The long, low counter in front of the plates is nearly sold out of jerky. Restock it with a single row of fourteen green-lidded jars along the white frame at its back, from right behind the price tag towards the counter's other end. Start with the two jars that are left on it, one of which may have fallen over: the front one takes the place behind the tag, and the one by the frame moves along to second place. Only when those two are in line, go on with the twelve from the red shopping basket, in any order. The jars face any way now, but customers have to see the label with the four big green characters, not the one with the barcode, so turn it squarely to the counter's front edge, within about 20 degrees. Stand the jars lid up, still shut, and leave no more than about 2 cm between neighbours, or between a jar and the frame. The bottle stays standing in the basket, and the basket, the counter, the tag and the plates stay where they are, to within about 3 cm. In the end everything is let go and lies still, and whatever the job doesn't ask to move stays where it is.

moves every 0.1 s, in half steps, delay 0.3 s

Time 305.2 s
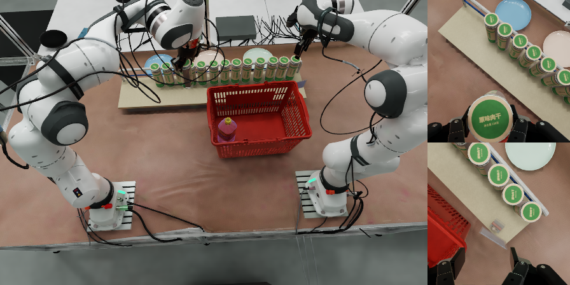C564 R602704463499600500565501576066e628621348 L467690432480596521571500571053e394625336

L418492497496456493490
L428492495496460493490
L425494498496460493490
L425496501497458494490
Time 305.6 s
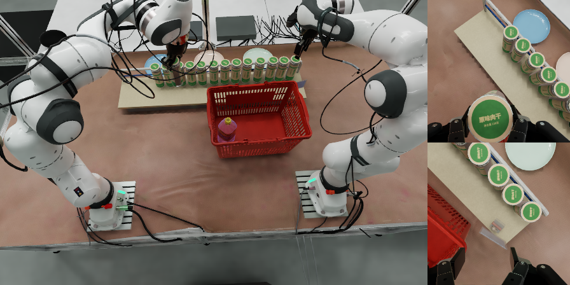C564 R602704463499600500565501576066e628621348 L454691436476596517556499583053e391624335

L436494498497462494490
L436498501497460494490
L435502505497458494490
L441502505497460494490
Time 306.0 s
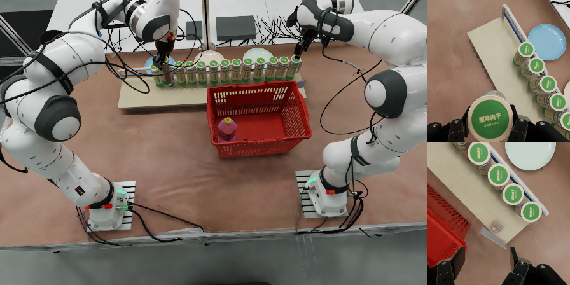C564 R602704463499600500565501576066e628621348 L442693440473596512539499592053e388623336

L439508512496458493490
L441512520499456493490
L453512518499462493490
L456520527499460493490
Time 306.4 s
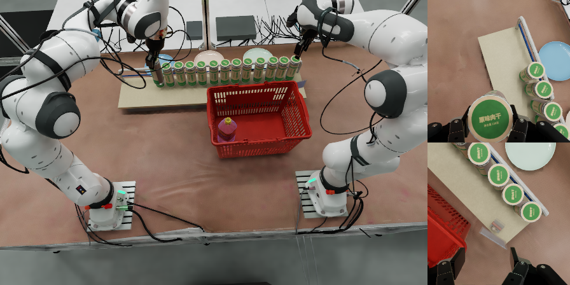C564 R602704463499600500565501576066e628621348 L430696443472596507522499598053e387623337

L457526534499458493490
L464524532500460494490
L463528539499460496490
L464530544500458494490
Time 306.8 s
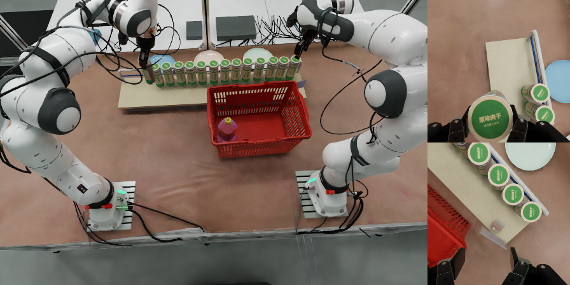C564 R602704463499600500565501576066e628621348 L419700447471596502504499600053e386624339

L474524542500462494490
L476528549500460494490
L477532554500456494490
L484528552500460494490
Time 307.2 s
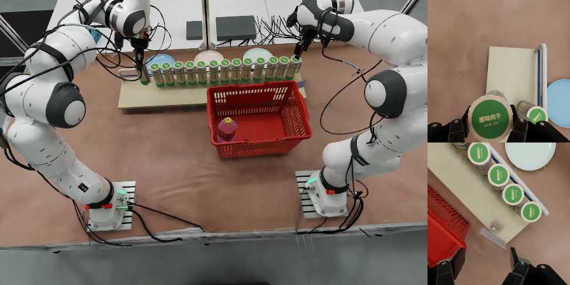C564 R602704463499600500565501576066e628621348 L410707452472596497485499599053e386626344

L486536557500458494490
L488544559499456496490
L493540558500460497490
L498548561500462497490
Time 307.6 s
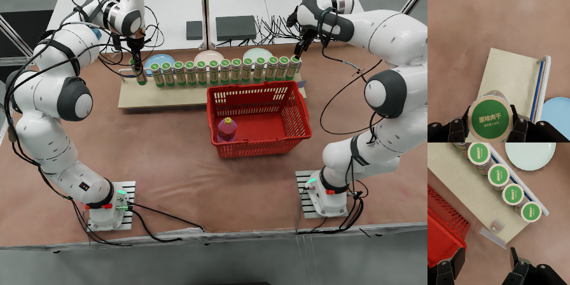C564 R602704463499600500565501576066e628621348 L404714458473596492469499595053e387628349

L505554562501462496490
L510560564501462496490
L512544552501470496490
L517542548500476494490
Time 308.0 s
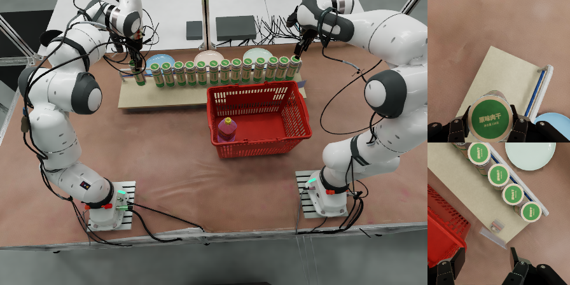C564 R602704463499600500565501576066e628621348 L399723464475596488452499588053e389634357

L522534543500482494490
L525530540500484494490
L525524537501486496490
L525518531501488496490
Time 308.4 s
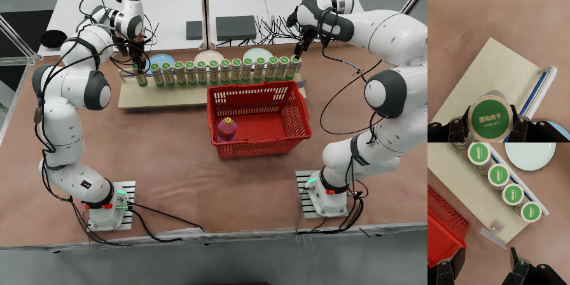C564 R602704463499600500565501576066e628621348 L397735471477596484440498580053e392641366

L527512527501490496490
L525506523500490494490
L525502520500492494490
L525502520500492494490
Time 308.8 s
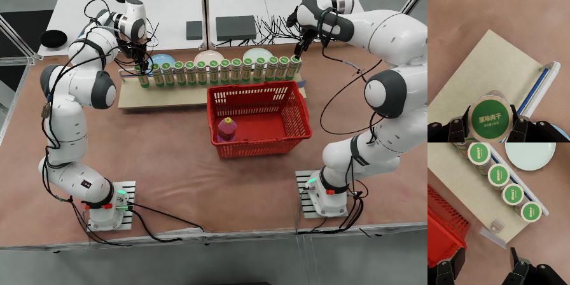C564 R602704463499600500565501576066e628621348 L398741475477596484437498577053e393645370

L524502518500492494490
L527502519500492494490
L525500517500494494490
L524494516500494494490
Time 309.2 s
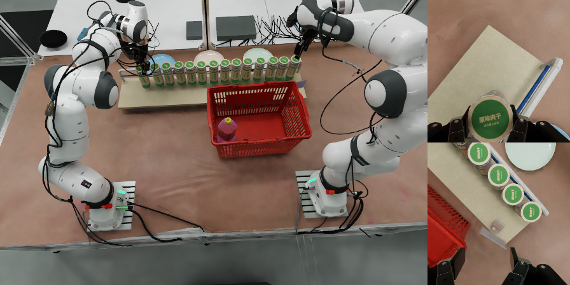C564 R602704463499600500565501576066e628621348 L399744476477596483436498577053e394648372

L523492511500494494490
L521492510500494494490
L521492510499494493490
L521492510499494493490
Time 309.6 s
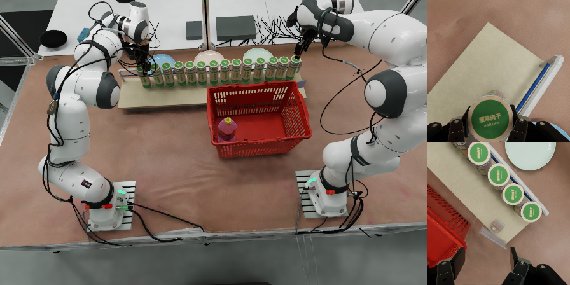C564 R602704463499600500565501576066e628621348 L399745477477596483435498576053e394649373

L517492509499496496490
L511492503
L507492499
L504494496
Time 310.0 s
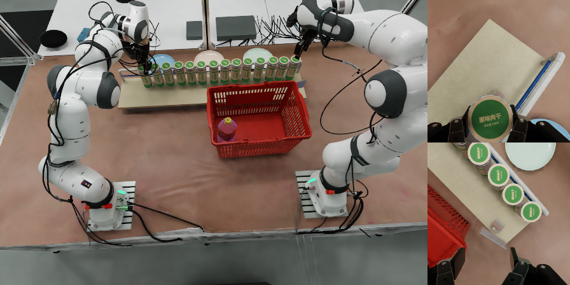C564 R602704463499600500565501576066e628621348 L401745479479596484434498575053e394650374

L501496496
L499498496
hold
hold
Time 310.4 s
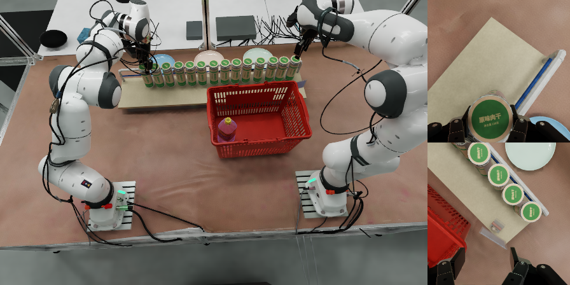C564 R602704463499600500565501576066e628621348 L402745479479596483434499575053e394651375

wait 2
L500500497500500500514
L500500497500500500512
L500500497500500500512
L500500497500500500510
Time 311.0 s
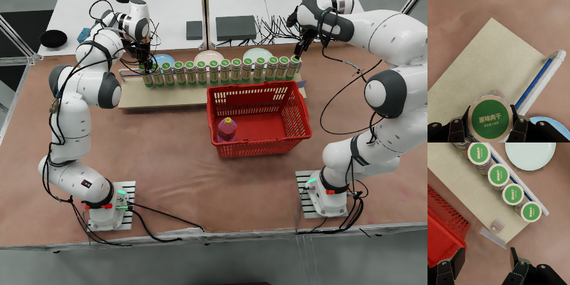C564 R602704463499600500565501576066e628621348 L402744479480596483433499575053e394651375

hold
hold
hold
hold
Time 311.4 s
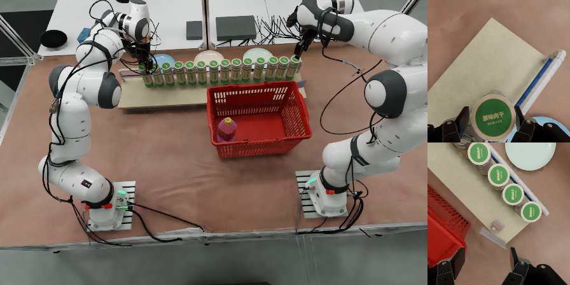C564 R602704463499600500565501576066e628621348 L402744479480596483433499575066e394651375

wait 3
L500474497
L500450497
L499404493500500500523
L499368493500500500523
L493364476501500501522
L485376459501500501510
L478414449
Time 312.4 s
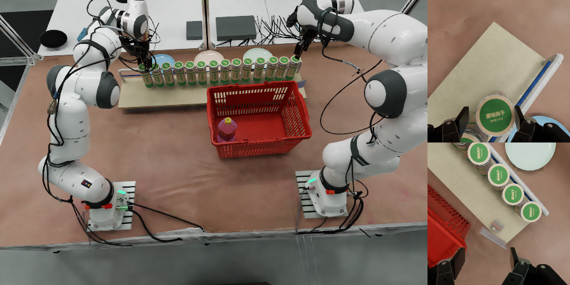C564 R602704463499600500565501576066e628621348 L402738478480596482433500574072e393649373

L476450445
L476476448501502507500
L479490453500502508500
L482494465503502508500
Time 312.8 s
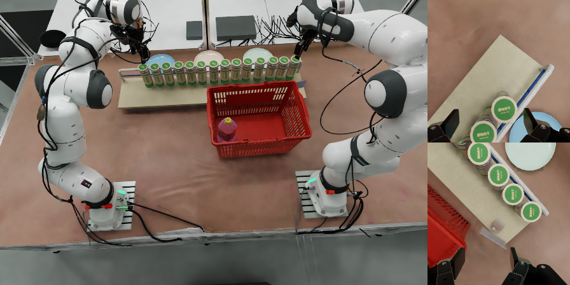C564 R602704463499600500565501576066e628621348 L403721474483597482432502574088e391643368

L483496474504502507500
L482494482506502509500
L482494487506502509500
L483496489506502509500
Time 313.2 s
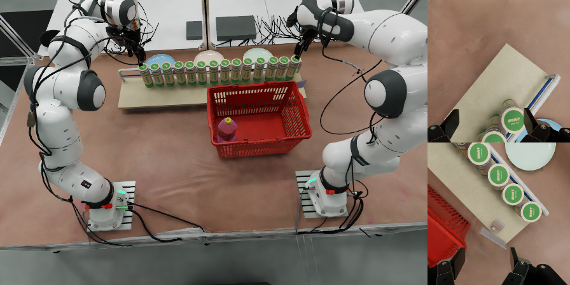C564 R602704463499600500565501576066e628621348 L401717465484597480432504574088e389637362

L483500489506502509500
L484502493506502509500
L486502497506502509500
L486500503507502507500
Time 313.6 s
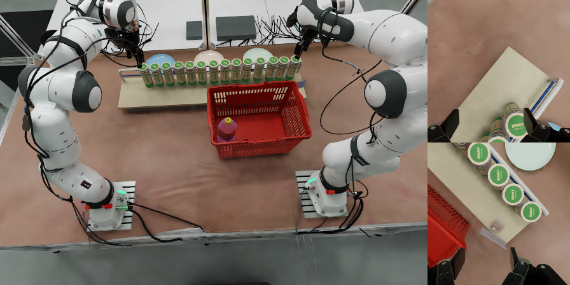C564 R602704463499600500565501576066e628621348 L401717463483597480433504574088e388634359

L486498506507502507500
L487496507507502507500
L487496507504502507500
L491496506503502506500
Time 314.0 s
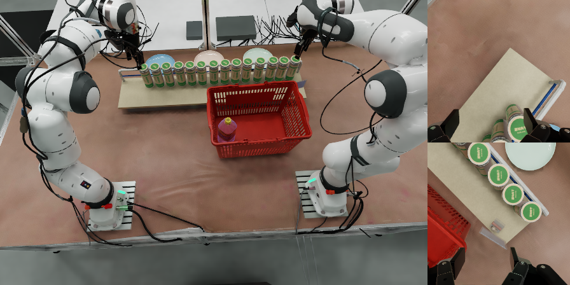C564 R602704463499600500565501576066e628621348 L400717461483597480432503574088e388633357

L494498503
L497498503
hold
hold
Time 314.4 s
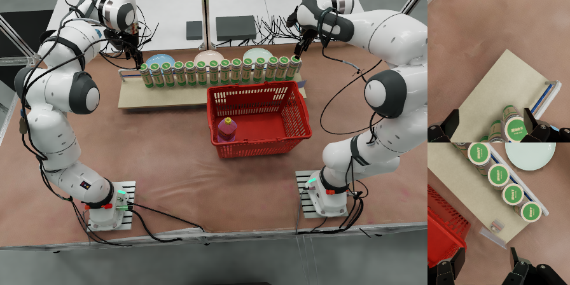C564 R602704463499600500565501576066e628621348 L399717461481596482433501574088e388633357

hold
hold
hold
hold
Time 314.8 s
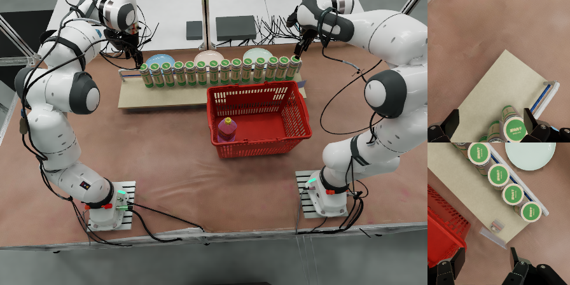C564 R602704463499600500565501576066e628621348 L399717461480596482433500574088e388633357

hold
hold
hold
hold
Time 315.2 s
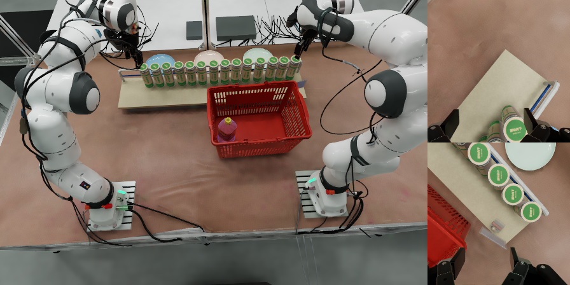C564 R602704463499600500565501576066e628621348 L399717461480596482433500574088e388633357

hold
hold
hold
hold
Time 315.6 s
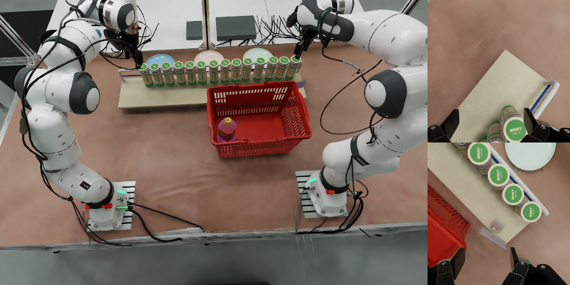C564 R602704463499600500565501576066e628621348 L399717461480596482433500574088e388633357

done
